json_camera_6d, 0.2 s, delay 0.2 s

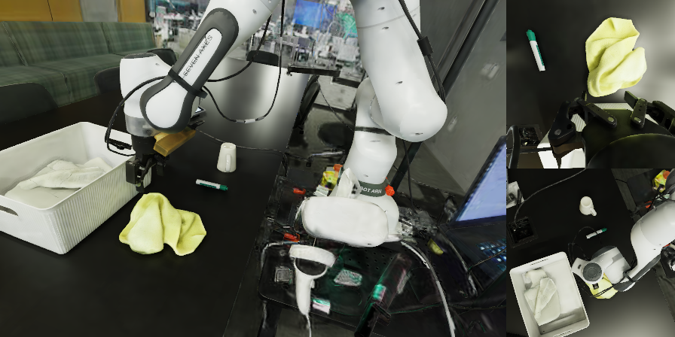R -295 43 720, -14 84 53, -30 47 -83, 88. Camera 575, 14 -84 -53
{"arm": {"position": [-0.295, 0.043, 0.720], "rotation": [0.943, 0.274, -0.187, -0.301, 0.471, -0.829], "gripper": 0.088}}

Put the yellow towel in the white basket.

{"arm": {"position": [-0.294, 0.041, 0.720], "rotation": [0.943, 0.275, -0.188, -0.302, 0.471, -0.829], "gripper": 0.088}}
